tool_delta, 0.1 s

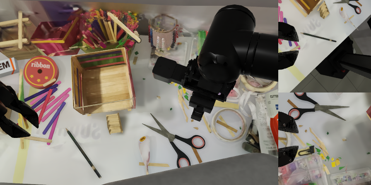R 170 836 194, 9 100 -3, 39 0 92, 30. L -273 765 124, 37 87 -34, -69 0 -73, 21. Camera 897, 0 96 28, 100 0 0

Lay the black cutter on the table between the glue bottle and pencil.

R469542517497496470497 L500500500500500500501
